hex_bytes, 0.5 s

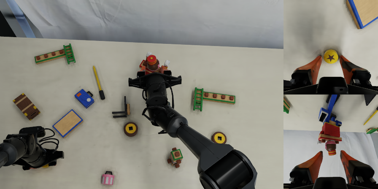R 40 794 499, -2 49 87, -100 1 -3, 56. L -338 974 235, -1 100 1, 99 1 15, 57. Camera 989, 0 89 46, 100 0 0

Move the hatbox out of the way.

8008008008008008006E080580D79E8008028006E5
